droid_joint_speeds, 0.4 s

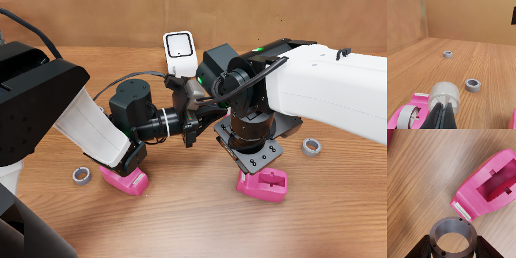R joints 33 89 64 -60 11 88, 264 -119 107, 22 -10 -97, -81 -57 -13, 34. L joints -28 122 47 72 45 1, 361 -79 126, 29 -96 -2, -96 -29 3, 3. Camera -22 -31 545, 63 1 -78, 2 -100 0

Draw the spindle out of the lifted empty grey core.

[0.80, 0.43, -0.24, 0.35, 1.10, 0.24, 0.72, 0.00, 0.01, 0.01, 0.01, 0.01, -0.01, 1.00]
